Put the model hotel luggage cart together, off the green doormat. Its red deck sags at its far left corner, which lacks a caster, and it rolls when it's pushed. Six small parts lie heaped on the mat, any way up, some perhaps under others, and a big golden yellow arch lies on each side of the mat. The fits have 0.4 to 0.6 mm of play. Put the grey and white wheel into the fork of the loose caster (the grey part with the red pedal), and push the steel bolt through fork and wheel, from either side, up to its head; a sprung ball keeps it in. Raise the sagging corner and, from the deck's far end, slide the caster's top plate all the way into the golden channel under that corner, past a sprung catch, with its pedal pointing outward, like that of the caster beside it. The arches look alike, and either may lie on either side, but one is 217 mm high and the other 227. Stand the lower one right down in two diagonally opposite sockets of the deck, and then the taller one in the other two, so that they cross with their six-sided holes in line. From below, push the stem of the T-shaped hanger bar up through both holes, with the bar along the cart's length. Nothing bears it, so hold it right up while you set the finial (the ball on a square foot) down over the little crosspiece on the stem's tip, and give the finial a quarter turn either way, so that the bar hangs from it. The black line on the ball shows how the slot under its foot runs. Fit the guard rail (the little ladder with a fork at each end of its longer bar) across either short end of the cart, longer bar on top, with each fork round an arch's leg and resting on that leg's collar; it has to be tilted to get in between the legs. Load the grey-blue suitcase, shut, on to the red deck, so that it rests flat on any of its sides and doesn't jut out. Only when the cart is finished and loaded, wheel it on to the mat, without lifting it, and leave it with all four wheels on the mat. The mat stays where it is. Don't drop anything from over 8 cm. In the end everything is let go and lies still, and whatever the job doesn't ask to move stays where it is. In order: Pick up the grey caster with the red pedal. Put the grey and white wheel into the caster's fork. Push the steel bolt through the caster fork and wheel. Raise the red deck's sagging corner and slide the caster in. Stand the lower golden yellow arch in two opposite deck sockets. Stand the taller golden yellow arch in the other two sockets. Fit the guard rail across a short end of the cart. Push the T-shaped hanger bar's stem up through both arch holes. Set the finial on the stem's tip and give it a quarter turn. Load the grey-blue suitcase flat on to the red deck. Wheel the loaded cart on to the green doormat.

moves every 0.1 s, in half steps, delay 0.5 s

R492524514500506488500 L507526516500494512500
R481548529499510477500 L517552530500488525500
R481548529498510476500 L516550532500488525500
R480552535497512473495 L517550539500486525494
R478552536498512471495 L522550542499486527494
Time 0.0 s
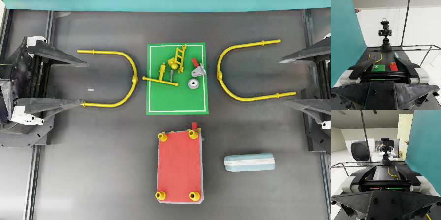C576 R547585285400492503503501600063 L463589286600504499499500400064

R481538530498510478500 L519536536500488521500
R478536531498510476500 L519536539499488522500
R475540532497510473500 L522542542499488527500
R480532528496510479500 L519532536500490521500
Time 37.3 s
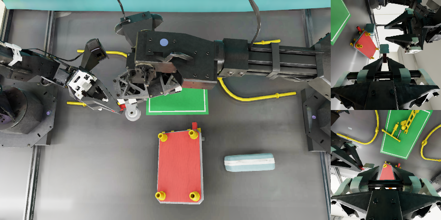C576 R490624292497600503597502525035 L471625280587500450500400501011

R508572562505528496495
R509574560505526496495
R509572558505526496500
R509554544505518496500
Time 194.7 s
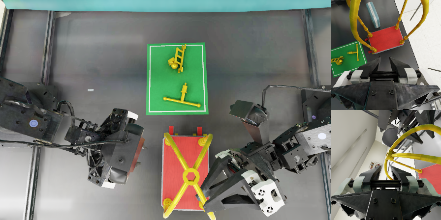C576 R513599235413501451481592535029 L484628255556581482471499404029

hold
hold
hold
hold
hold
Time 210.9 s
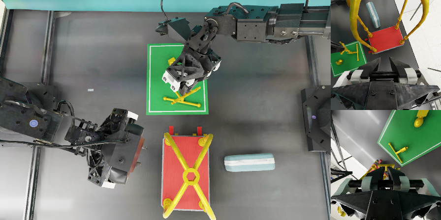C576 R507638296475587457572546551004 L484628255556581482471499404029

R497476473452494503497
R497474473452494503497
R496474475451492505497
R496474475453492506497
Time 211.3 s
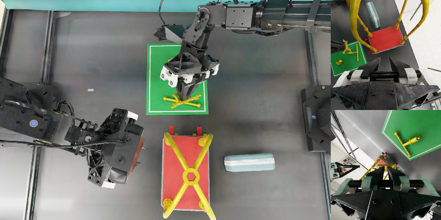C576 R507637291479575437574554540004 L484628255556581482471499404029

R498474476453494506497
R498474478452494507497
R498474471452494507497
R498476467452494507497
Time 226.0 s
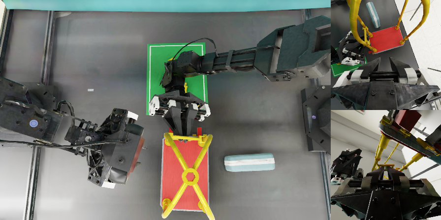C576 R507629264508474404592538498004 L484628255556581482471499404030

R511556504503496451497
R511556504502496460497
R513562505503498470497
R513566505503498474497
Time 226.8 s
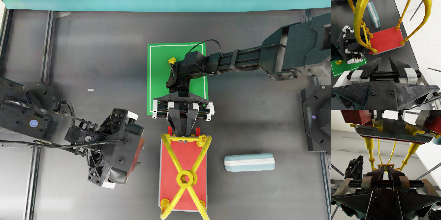C576 R507629263501471404599512498004 L484628255556581482471499404030

R513572505505498475497
R513572505505498475497
R513572505503498474497
R513572505503498474497
R513572505505498475497
R513572505505498475497
R513572505503498474497
R513572505503498474497
R513572505505498475497
R513572505505498475497
R513572505503498474497
R513572505503498474497
R513572505505498475497
R513572505505498475497
R500500500500500500497
hold
R501498498
R501500498
R502508501
R500512500
R501516498
R502522501
R502528501
R503532499
R501538498
R501540498
R501546498
R501552498
R501558498
R502562497
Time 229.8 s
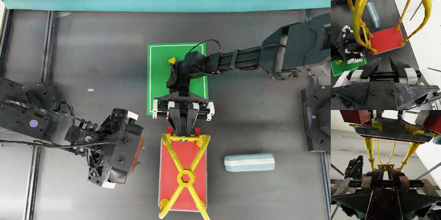C576 R507629264502471404599512498004 L484628255556581482471499404030

R500562496503502495497
R500562496503502495497
R500560496503502495497
R500562496504502493497
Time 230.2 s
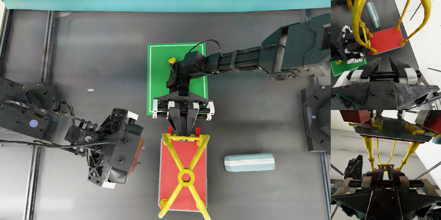C576 R507628264502470405599513499004 L484628255556581482471499404030

R502562497502502492497
R502562497502502492497
R502562497504502493497
R502562497504502493497
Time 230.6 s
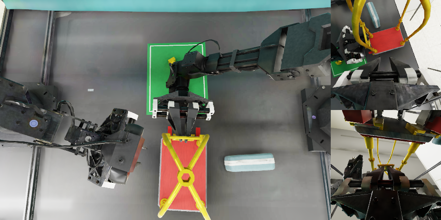C576 R507628264503470405599513499004 L484628255556581482471499404030

R502562497504502493497
R502562497504502493497
R502562497504502493497
R502562497504502493497
R502562497504502493497
R502562497504502493497
R502562497504502493497
R502562497504502493497
R500500500500500500497
hold
R500496500
hold
R500500500501500498514
R500500500501500498513
R500500500501500498510
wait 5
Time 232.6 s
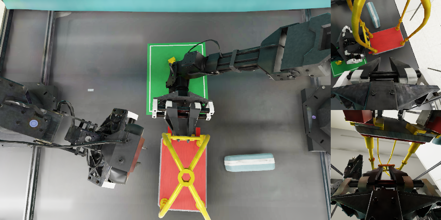C576 R507628264503470405599514499015 L484628255556581482471499404030

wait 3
R500500500507500495500
R500500500514502492500
R501500503518504489500
R501496503518504489500
R499494502519504490500
R498492499519504490500
R498490496520502493500
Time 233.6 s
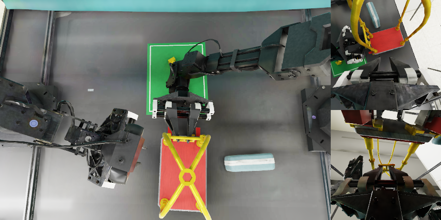C576 R507629264502473404599511499015 L484628255556581482471499404030

R499494497521502496500
R499496497523500499500
R499498497524500502500
R500500496523498504500
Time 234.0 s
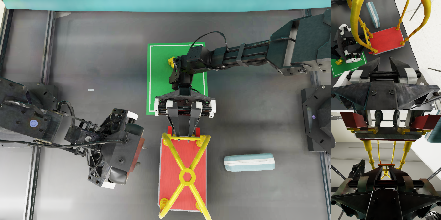C576 R507631264497486401600501497015 L484628255556581482471499404030

R500500496523498504500
R498506495522498501500
R498508495522498501500
R498512495521500503500
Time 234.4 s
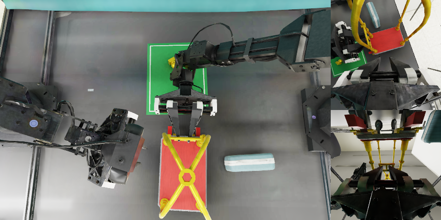C576 R508632264496498400600498496015 L484628255556581482471499404030

R498510495518500505500
R498502492510498503500
R499500490504498505500
R499502490
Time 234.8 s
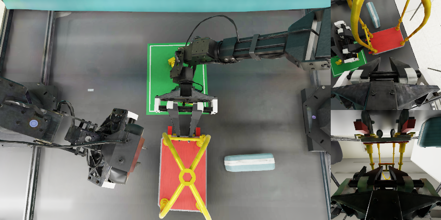C576 R508635265497515401600497497015 L484628255556581482471499404030

R497502489
R497506489
R498510487
R500510488
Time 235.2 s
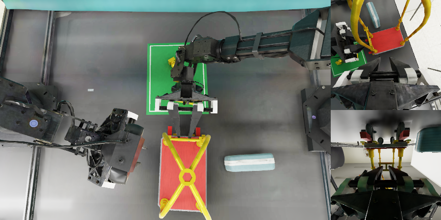C576 R508638265496523403600498496015 L484628255556581482471499404030

R500508488
R500506488
R500506488
R500504488
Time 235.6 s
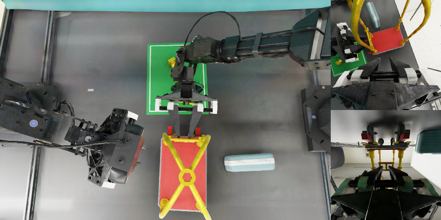C576 R508639266496523403600499495015 L484628255556581482471499404030

R498504487
R499502490
R498500492
hold
hold
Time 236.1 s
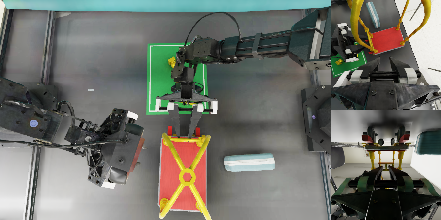C576 R508639265496523403600500496015 L484628255556581482471499404030

hold
hold
hold
hold
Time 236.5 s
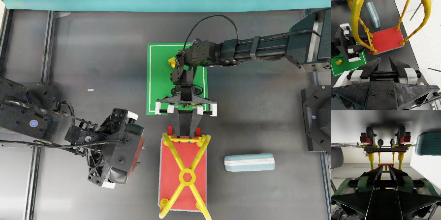C576 R508640264497523403600499497015 L484628255556581482471499404030

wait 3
R500496521 L487504527506504506500
R501490542 L475508557515508511500
R501488558 L467510578517508514500
R500492553 L475506560513502510500
R500502541511504497500 L472506558513502510500
R499508534519504495500 L466506564516508512500
R498508536525504496500 L461508577519510515500
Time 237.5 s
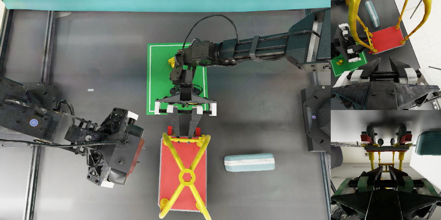C576 R508639265498522403600500498015 L483629257554582483468501405030

R498498529519502499500 L474506559513504510500
R499494527521504500500 L471506555513504510500
R500496525525504500500 L467508562516508512500
R499498527530504501500 L463510578519508515500
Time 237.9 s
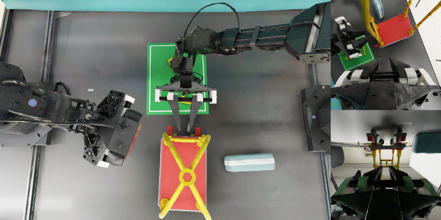C576 R508640272498526404600498497015 L478630269547588490463509408030

R497496521522504501500 L472506558512504511500
R497498521522504501500 L471508555512504511500
R499500522527504501500 L466508564516508512500
R499500527530506501500 L461510577522508515500
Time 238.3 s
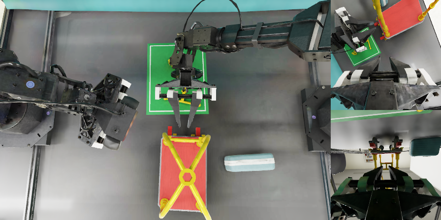C576 R508641276498538407600497496015 L473631280541591496457515411030

R498496520521504500500 L471508555515504511500
R499500518521504500500 L469508554514506512500
R499502518526502499500 L466508564515508513500
R500502521531502499500 L460510579519508515500
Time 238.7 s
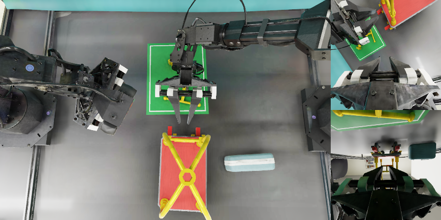C576 R508643279497550413600496495015 L468632290534594503452520415030

R499498513522502501500 L469508554513504510500
R498496515521502503500 L469508554513504510500
R499498518527504501500 L465510561515508513500
R500502521531504499500 L459512576521508516500
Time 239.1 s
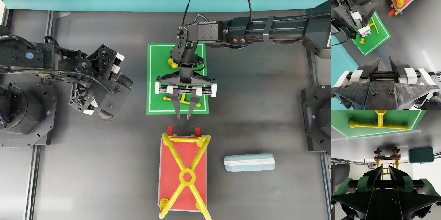C576 R508645282496559419600496492015 L465633300529595510447525419030

R501498514521502500500 L469510554514504512500
R504504518526502499500 L481510526505500507500
R501508526536504497500 L490510506
R501508531545504498500 L493510501
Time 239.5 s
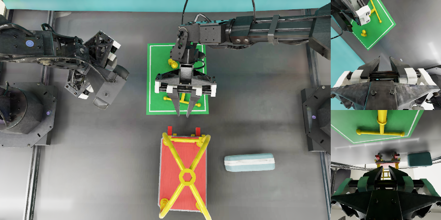C576 R508646285496570429599496490015 L459634312523595519440529426030

R504510530547504499500 L493508501
R505512532547504499500 L493508501
R504512534546504496500 L495506502
R503514536546504496500 L497504501
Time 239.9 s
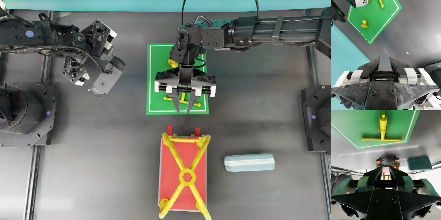C576 R508648288497581441599495488015 L456635319520595525438532429030

R503510536548502497500
R501508535544502500500
R502506529539500499500
R503504527532500500500
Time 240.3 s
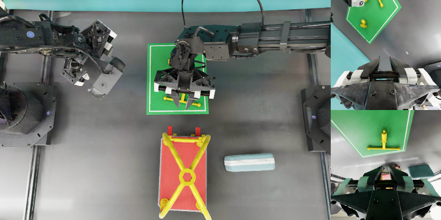C576 R508651291498592461599496485015 L456635319519595524437531428030

R503500520521500500500
R503500520521500500500
R503502523523502499500
R503504523526500499500
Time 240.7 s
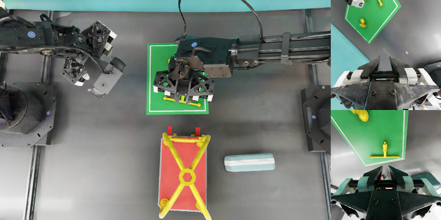C576 R508654296501599485598496482015 L456636319518595524437530428030

R503506520525500500500
R505506516516500500500
R503504511510500499500
R504502509
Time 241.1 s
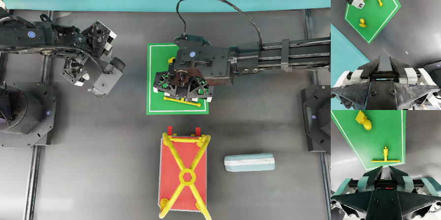C576 R508655299502600499598498480015 L455636319518595524437530428030

R502502508
R502502508
R502502508
R502502505
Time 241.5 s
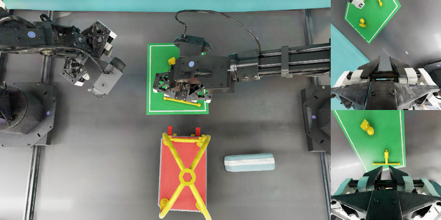C576 R508656300502600508598500480015 L455636319518595524437530428030

R501504503
R502504501
R502504501
hold
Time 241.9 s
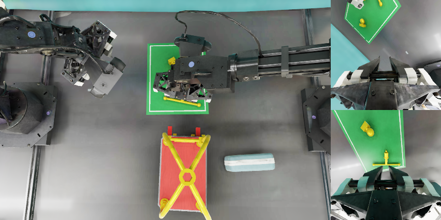C576 R508656301502600509598500479015 L455636319518595524437530428030

hold
hold
R502516501
R502528504
